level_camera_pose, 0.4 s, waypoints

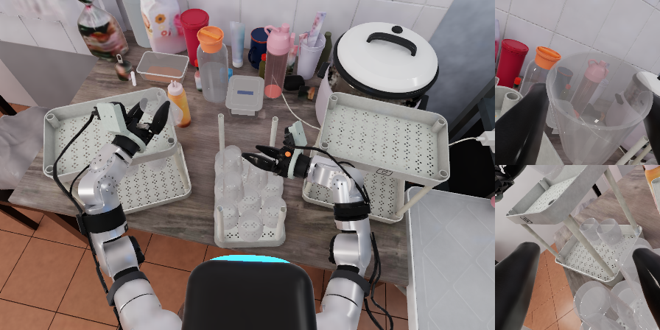R 27 615 398, -90 15 41, 42 59 69, 63. L -191 532 463, 39 -5 92, 85 -37 -38, 59. Camera 907, 2 86 51, 100 -2 0
R507654350410515541542559569063 L452633366539495592585463462059

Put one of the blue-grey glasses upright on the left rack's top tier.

R512660349429551549566524571064 L435634370506523597599488497041
